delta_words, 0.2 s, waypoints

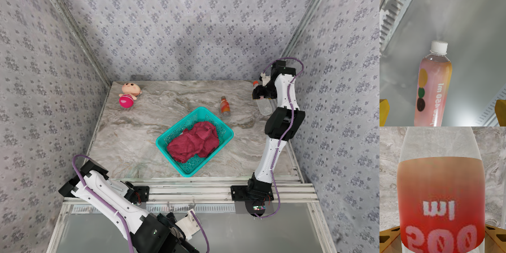R 408 719 609, 0 96 27, 100 0 1, 59. L -42 689 -58, 19 98 -10, 56 -19 -81, 93. Camera 855, 0 86 50, 100 1 0

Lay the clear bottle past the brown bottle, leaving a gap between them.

R right 16 down 71 away 22 tipaway 1 cw 1 tipleft 1 close 41 L left 33 down 18 near 22 tipaway 11 cw 7 tipleft 3 open 1
